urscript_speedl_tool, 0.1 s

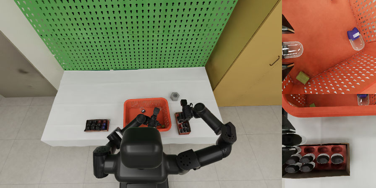R 320 1212 472, -5 100 6, 100 5 2, 24. L 97 1313 487, 18 94 30, 92 -5 -39, 52. Camera 1403, -2 85 53, 100 2 0

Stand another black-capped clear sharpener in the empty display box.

speedl(in_tool([0.002, 0.020, 0.039, -0.04, 0.00, 0.00]), a=5) # right
rq_move(255) # right
speedl(in_tool([-0.002, 0.006, 0.021, 0.07, -0.11, -0.11]), a=5) # left
rq_move(124) # left
